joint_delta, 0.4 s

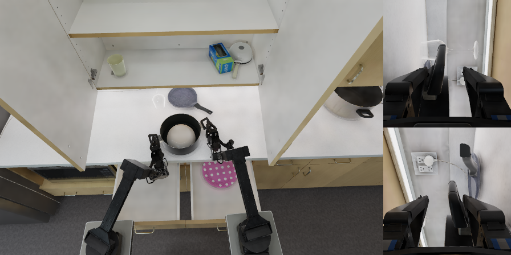R joints 11 63 2 5 -68 88, 624 -184 103, 100 9 3, 3 1 -100, 49. L joints -32 61 9 -50 -80 -75, 532 134 100, 96 28 1, -1 0 100, 50. Camera -86 -48 1179, 54 -3 -84, -7 -100 -1

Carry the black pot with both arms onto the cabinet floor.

R497523457496529499501 L522515469517517511499
